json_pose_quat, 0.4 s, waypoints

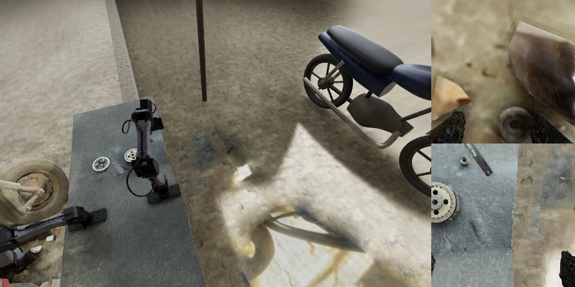R 275 -263 570, 44 1 -90, 1 -100 0, 94. L -12 681 22, 36 26 -90, 52 -85 -3, 51. Camera -599 -332 1509, 56 -21 -81, -35 -94 0
{"right": {"position": [0.275, -0.263, 0.570], "rotation": [0.003, -0.974, -0.005, -0.226], "gripper": 0.094}, "left": {"position": [-0.012, 0.681, 0.022], "rotation": [0.077, -0.939, -0.260, -0.213], "gripper": 0.051}}

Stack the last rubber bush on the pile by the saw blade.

{"left": {"position": [-0.007, 0.670, 0.014], "rotation": [0.056, -0.937, -0.256, -0.230], "gripper": 0.050}}
